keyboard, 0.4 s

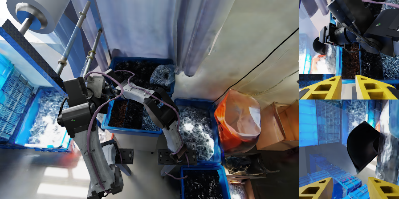R -267 802 501, -71 66 25, 69 73 3, 40. L -189 579 332, 4 74 67, 100 2 -8, 16. Camera 926, 1 87 50, 100 -1 0

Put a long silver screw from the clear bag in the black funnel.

R> d23 r34 s5 i1 x1
